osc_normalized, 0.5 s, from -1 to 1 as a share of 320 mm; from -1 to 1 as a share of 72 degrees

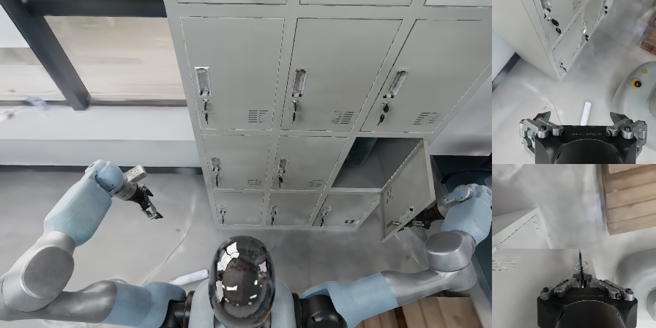R 366 -653 663, 6 37 -93, -98 21 2, 5. L 370 335 790, 14 -26 -96, -85 -52 1, 103. Camera -101 -7 1778, 56 1 -83, 2 -100 0

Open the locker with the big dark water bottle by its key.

[-0.001, -0.005, 0.000, -0.001, -0.006, 0.012, 1.00, 0.000, 0.000, 0.000, 0.000, 0.000, 0.000, -1.00]
